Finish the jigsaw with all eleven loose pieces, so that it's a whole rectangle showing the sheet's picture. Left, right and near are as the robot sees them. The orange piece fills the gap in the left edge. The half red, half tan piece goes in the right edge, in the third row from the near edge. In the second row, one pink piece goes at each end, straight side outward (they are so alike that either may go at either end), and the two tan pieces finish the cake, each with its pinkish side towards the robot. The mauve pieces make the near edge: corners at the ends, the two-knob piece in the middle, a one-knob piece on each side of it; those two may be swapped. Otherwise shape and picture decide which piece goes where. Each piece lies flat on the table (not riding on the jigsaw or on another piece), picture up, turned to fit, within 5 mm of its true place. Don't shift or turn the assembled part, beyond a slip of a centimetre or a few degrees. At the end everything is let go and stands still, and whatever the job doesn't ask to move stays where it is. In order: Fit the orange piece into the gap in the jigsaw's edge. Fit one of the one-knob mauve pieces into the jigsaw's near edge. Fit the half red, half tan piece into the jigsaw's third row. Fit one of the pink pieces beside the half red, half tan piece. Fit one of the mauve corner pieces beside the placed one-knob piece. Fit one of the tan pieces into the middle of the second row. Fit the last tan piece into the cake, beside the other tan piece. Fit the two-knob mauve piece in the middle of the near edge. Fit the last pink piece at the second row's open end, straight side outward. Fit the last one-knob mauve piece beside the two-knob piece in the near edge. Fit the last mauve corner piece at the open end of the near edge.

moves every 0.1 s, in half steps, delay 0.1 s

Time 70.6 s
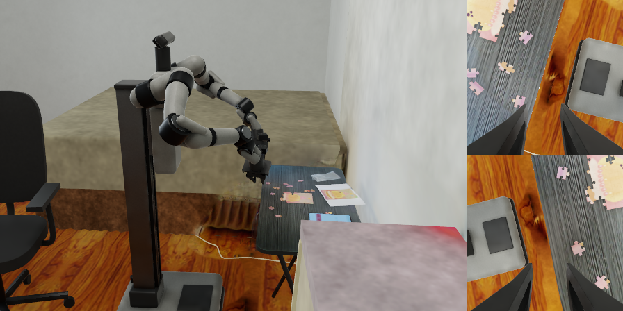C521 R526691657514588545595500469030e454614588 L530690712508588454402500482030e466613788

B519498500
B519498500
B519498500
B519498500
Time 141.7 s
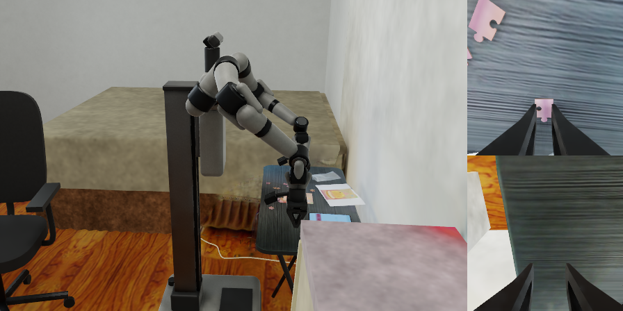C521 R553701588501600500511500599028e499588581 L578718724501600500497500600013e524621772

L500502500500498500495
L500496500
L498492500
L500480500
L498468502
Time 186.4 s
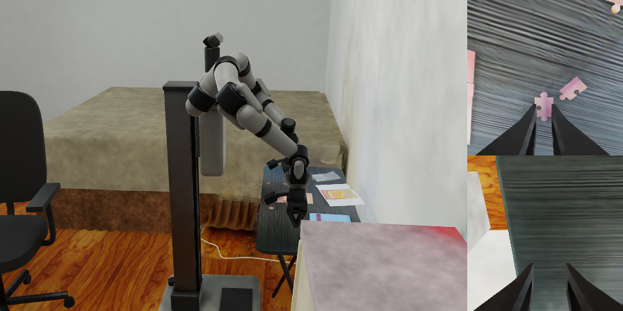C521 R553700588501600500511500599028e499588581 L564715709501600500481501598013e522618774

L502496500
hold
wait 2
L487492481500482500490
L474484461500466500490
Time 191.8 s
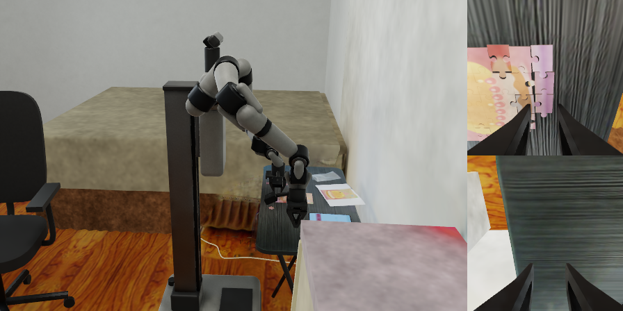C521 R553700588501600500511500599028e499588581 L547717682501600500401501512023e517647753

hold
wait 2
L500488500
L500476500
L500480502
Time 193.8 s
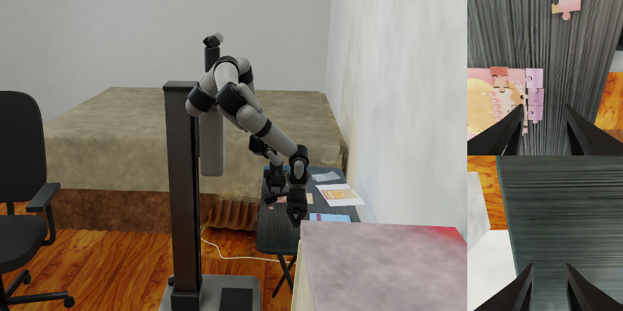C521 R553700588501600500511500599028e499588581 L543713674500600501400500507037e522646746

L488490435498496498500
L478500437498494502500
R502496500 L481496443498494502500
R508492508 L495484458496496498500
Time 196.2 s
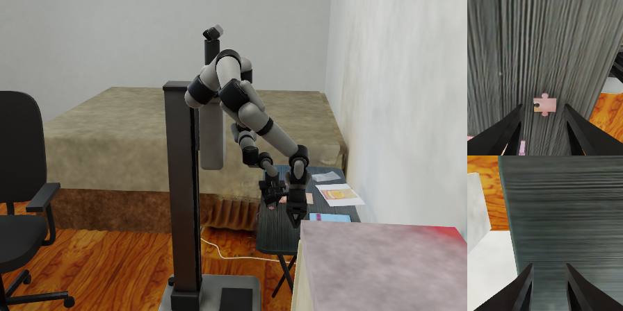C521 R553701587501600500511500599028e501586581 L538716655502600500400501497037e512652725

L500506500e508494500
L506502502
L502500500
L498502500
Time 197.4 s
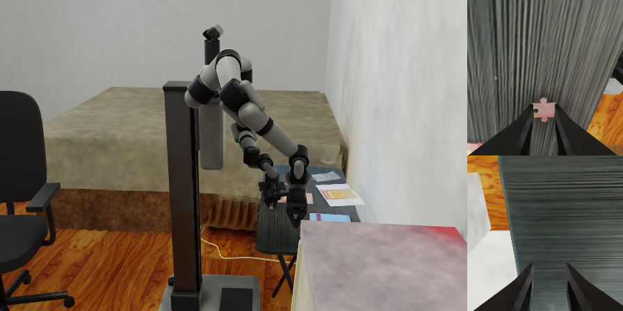C521 R553700587501600500511500599028e501586581 L538718655500600499400500497019e512652725

L500498502502500500493e508494500
L502498502500500498493
L498494502
L498490502
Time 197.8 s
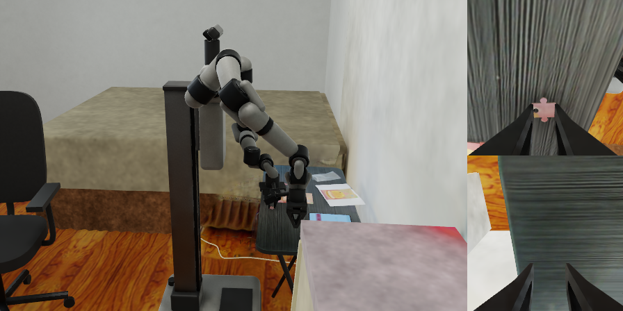C521 R553700587501600500511500599028e501586581 L538718655500600500400500497019e513652725

L500478502
L502466500
L500476498
L496492500
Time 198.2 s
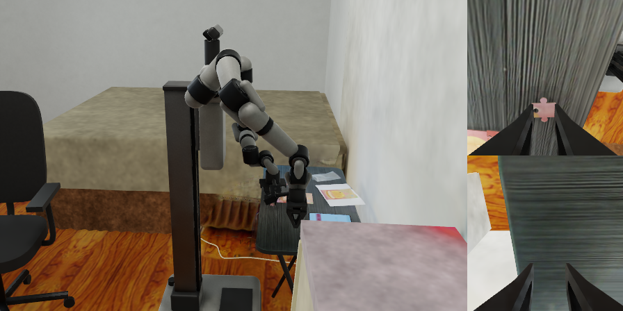C521 R553700587501600500511500599028e501586581 L539714655501600500400501497019e513652725

L494498502
L496498500
hold
hold
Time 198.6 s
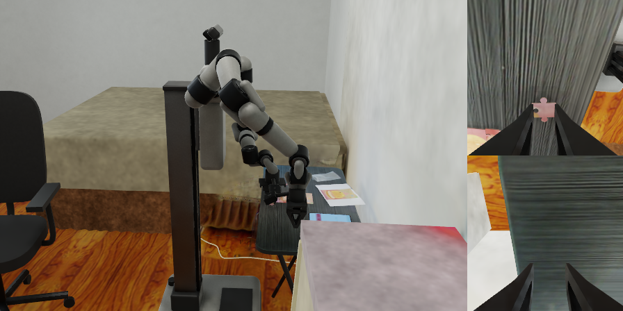C521 R553700587501600500511500599028e501586581 L538714655501600500400501497019e513652726

hold
L509492519500518500490
L516486539500534500490
L528492566502536500490
L531496578504532500490e515466591
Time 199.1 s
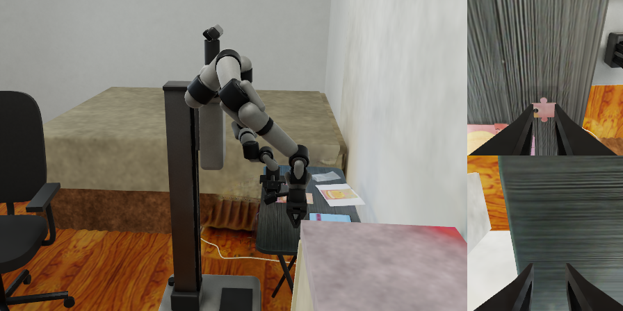C521 R553700587501600500511500599028e501586581 L540711659500600498401500513019e513650733

L526498569502526498490e521460579
L530498568502526498490
L530498570502530500490
L528500568502526498490
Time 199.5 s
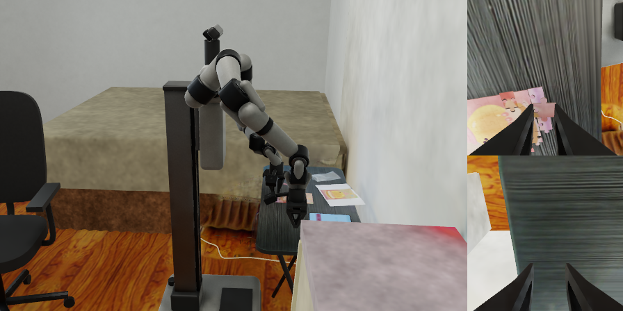C521 R553700587501600500511500599028e501586581 L544711672500600499405500532018e515644748

L526500567502526498490
L522500559502528500504e511448557
L525500557502524500500e513448549
L522496539500516498490
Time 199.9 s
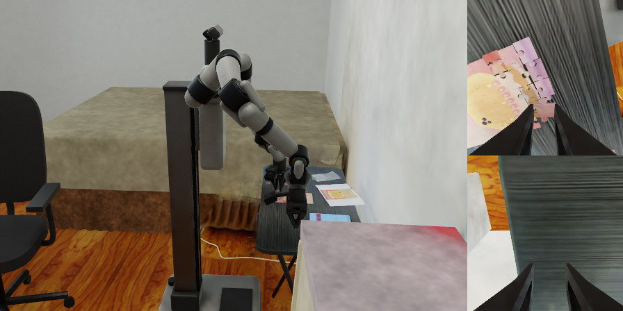C521 R553700587501600500511500599028e501586581 L549711684500600500413500549018e515636760

L514496527500520500490
L509498523500526500504
L518496527500522498500
L515496519500514498490
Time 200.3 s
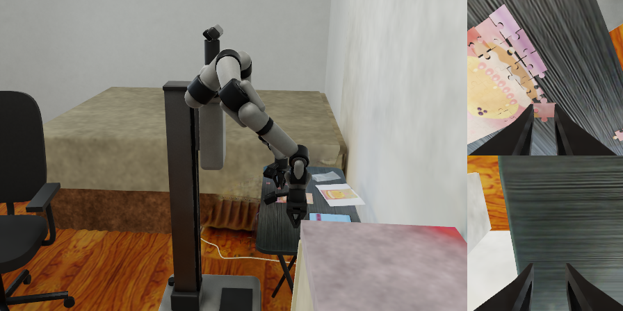C521 R553700587501600500511500599028e501586581 L551712690500600500421500562018e516630766

L506496508500546500490
L504496500498580500504
L510496505500590498500
L505500510502590498490
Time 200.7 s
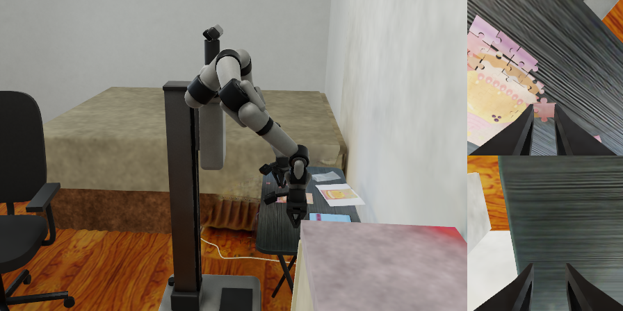C521 R553700587501600500511500599028e501586581 L552711690501600499452502588018e519624768

L502498502502592498490
L508496498500592498504
L510496495500554498500
L508500498500516498490
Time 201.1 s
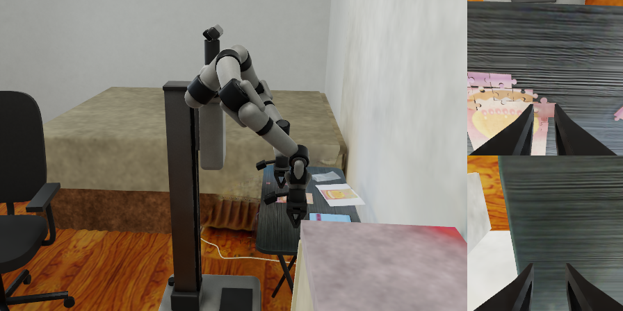C521 R553700587501600500511500599028e501586581 L552711692501600500510500600018e526618766

L500510498
L496514496498502500504
L494516498
L496516498500502502490
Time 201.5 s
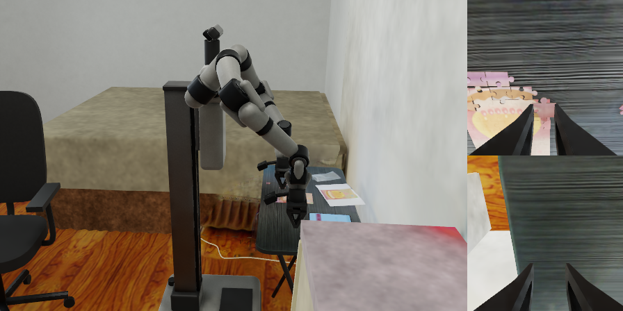C521 R553700587501600500511500599028e501586581 L553713691502600499513501599018e527618765

L498510496
L496504496500502500504
L498498496
L498500500500502500490
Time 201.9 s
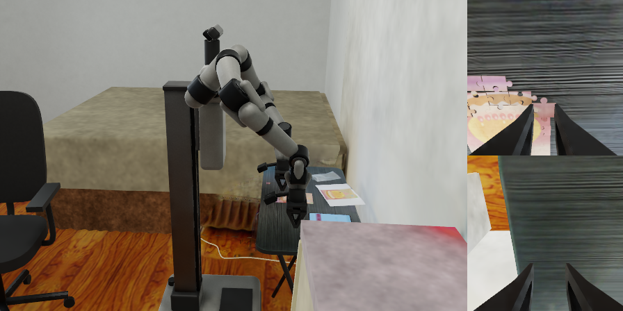C521 R553700587501600500511500599028e501586581 L553714691501600500513500599018e527619764

hold
L496500500500502502504
L496500498
L498498498498500500490
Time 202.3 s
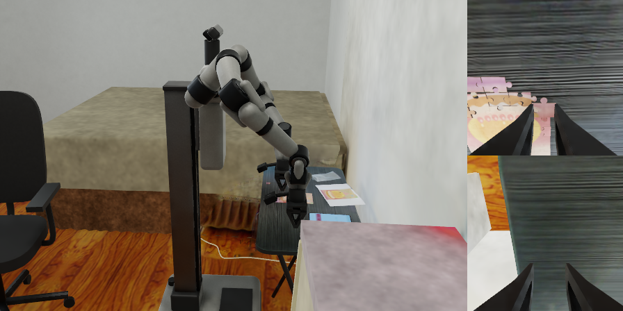C521 R553700587501600500511500599028e501586581 L553714691501600500514500599018e527619764

hold
L502498502500500500504
hold
L502498500500500500490
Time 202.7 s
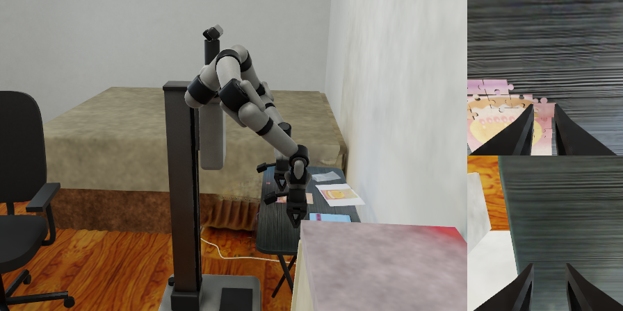C521 R553700587501600500511500599028e501586581 L552715691501600499514501599018e527619764

hold
L498500500500500500508
L500504500
L500506500
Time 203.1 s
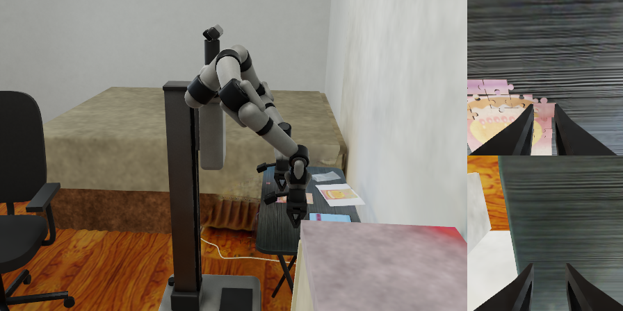C521 R553700587501600500511500599028e501586581 L552715691501600499514501599019e527619764

L500510498
L500506498
L500504498
hold
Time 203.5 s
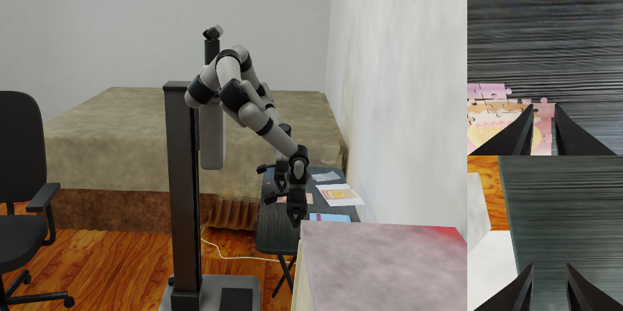C521 R553700587501600500511500599028e501586581 L552716691501600499514500599019e526620764

hold
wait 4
L500500498500500500514
L500500498500500500509
hold
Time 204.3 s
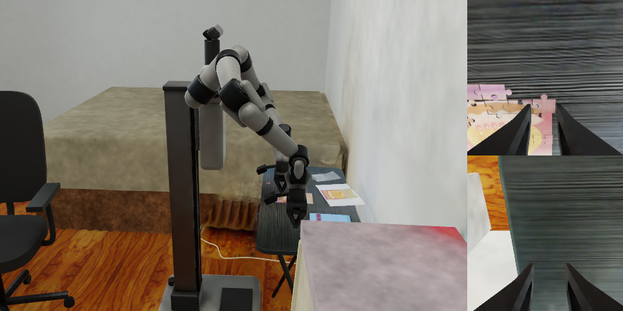C521 R553700587501600500511500599028e501586581 L552717691501600499514501599026e526620764

hold
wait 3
L500486502
L500474502
L500478502
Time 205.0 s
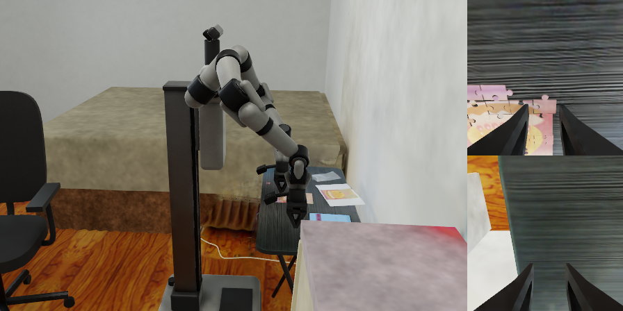C521 R553700587501600500511500599028e501586581 L552716691501600499514501599028e526620764

L500490502
L498496502
L498498502
L496498502
L496496502
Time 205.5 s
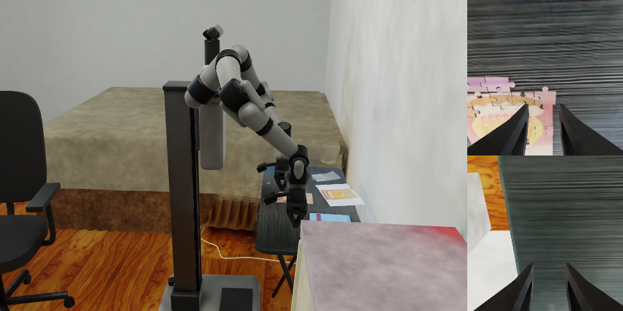C521 R553700587501600500511500599028e501586581 L553714691501600499514501599028e527619764

L498498502
hold
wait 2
L491492521500498500510
L480488539500496500510
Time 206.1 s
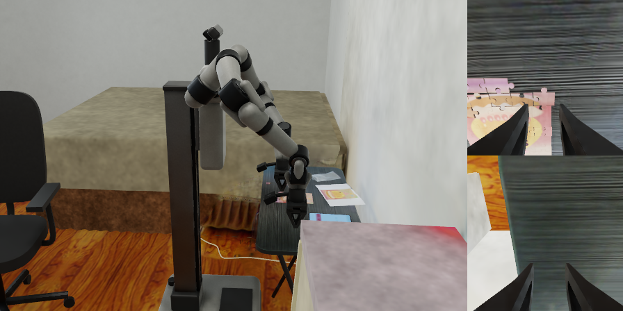C521 R553700587501600500511500599028e501586581 L552714692501600499514501599030e526618765

L472492560500494500506
L468496568
L474498564
L476498562502496498500
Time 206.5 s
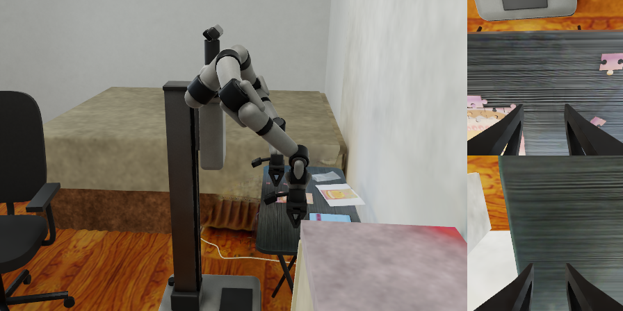C521 R553700587501600500511500599028e501586581 L546712702500600499512501599037e521612772

L477498555
L477500549
L488500535
L489498525498498498500
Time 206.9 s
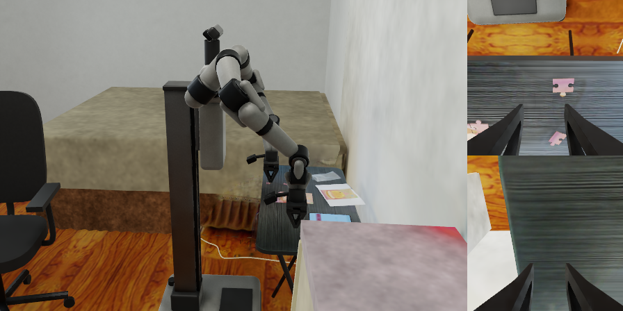C521 R553700587501600500511500599028e501586581 L542712713500600500510500600037e517606777

L489498521
L487500523500498500500
L493500516
L498504502498498498500
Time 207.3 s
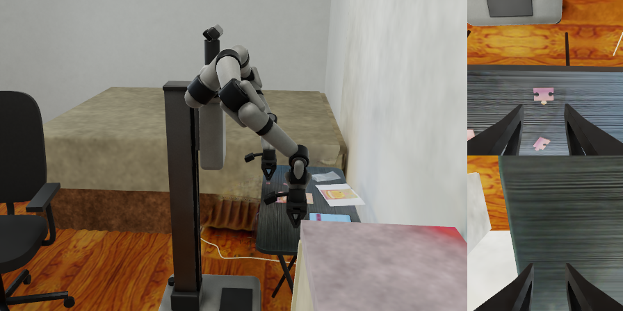C521 R553700587501600500511500599028e501586581 L540712717500600500508500600037e515604779

L500508498498496498500
L500514498
L496516496
L500516496
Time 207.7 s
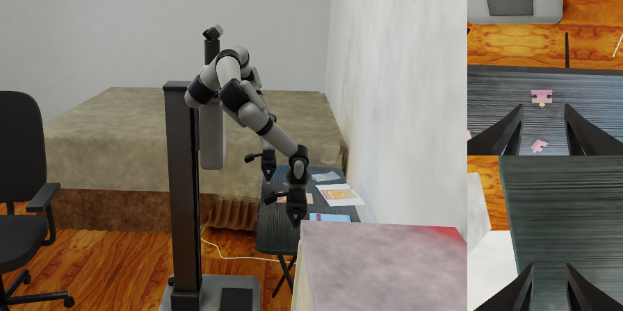C521 R553700587501600500511500599028e501586581 L540713718501600500507500600037e514604780

L502514494
L502508496
L504504496
L504500496
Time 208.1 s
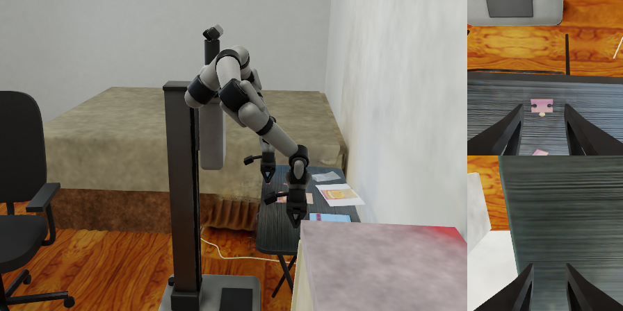C521 R553700587501600500511500599028e501586581 L539716718500600500507500600037e514606779

L504500496
L504500498
L504500496
hold
hold
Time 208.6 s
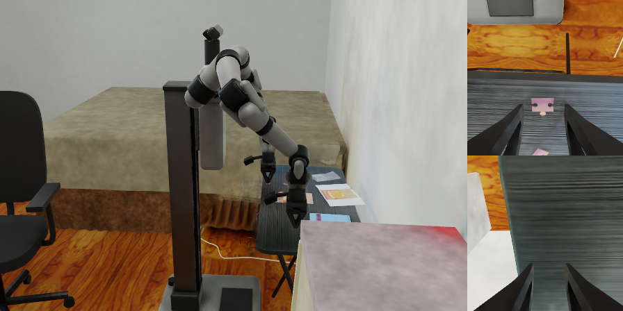C521 R553700587501600500511500599028e501586581 L539716717501600499507501600037e514606779

hold
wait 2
L502502500
L504506500
L504508500
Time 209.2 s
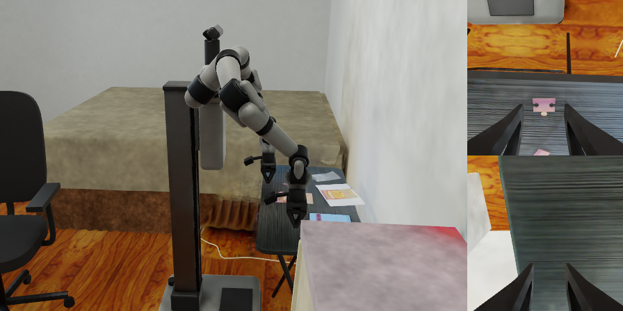C521 R553700587501600500511500599028e501586581 L540716717501600499507501600037e514606779

L500506500
L500504500
L500504500
hold
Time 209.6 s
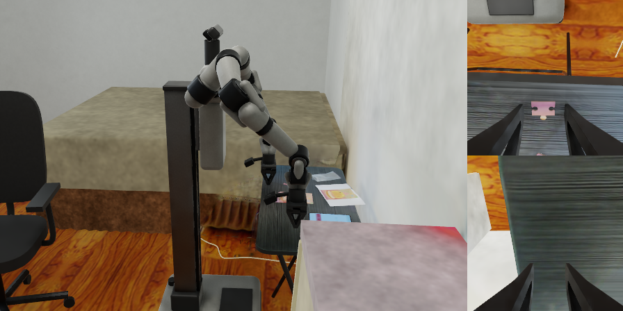C521 R553700587501600500511500599028e501586581 L540718717501600499507501600037e515607778

L498502498
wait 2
L500502500500500500493
L500504500500500500493
L498504498500500500476
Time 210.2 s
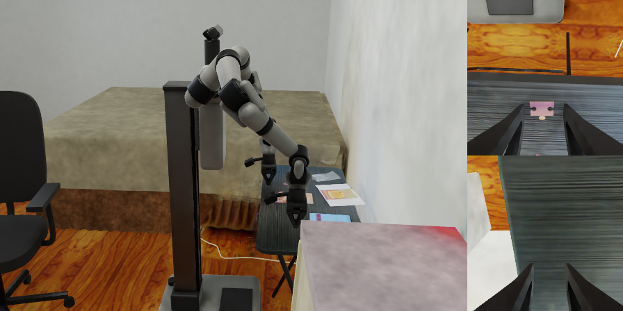C521 R553700587501600500511500599028e501586581 L540718718501600499506500600033e515607778

L496498496500500500480
L500500500500500500491
L500500500500500500493
L500496496500500500493
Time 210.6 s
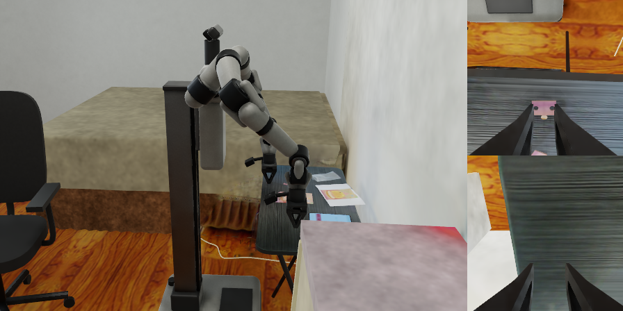C521 R553700587501600500511500599028e501586581 L541717718502600500506500600018e515607779

L502496500500500500493
L500498502
hold
L498496498500500504490
L500492500
L500488498500500502504
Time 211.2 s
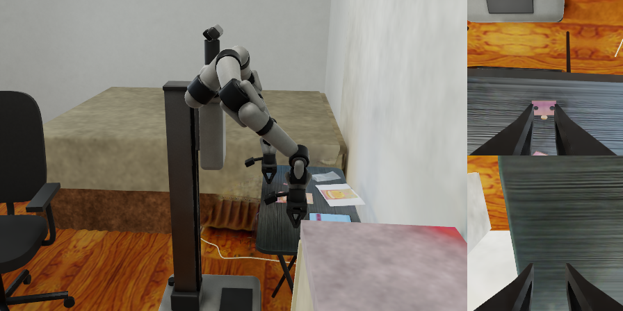C521 R553700587501600500511500599028e501586581 L541717717501600499506501600018e515607779

L498480502
L496472504502500502490
L494480506
L492492506502500502504
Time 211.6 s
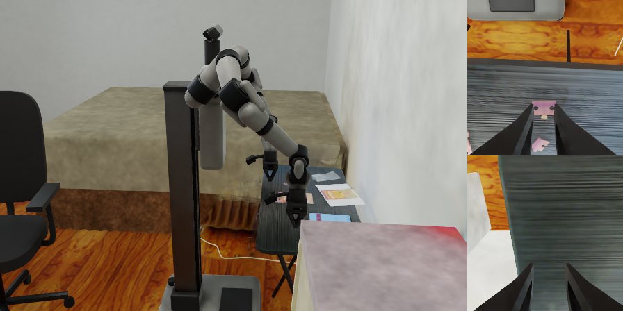C521 R553700587501600500511500599028e501586581 L542714717502600499506501600018e515605779

L488500505
L488500503502502504490
L488500503
L488500503500500504504
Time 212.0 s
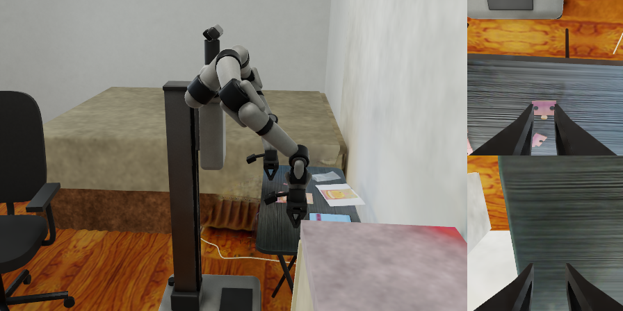C521 R553700587501600500511500599028e501586581 L542713718502600500506500600018e515604779

L492500500
L496500500500500502490
L496500502
L498498500500500500504
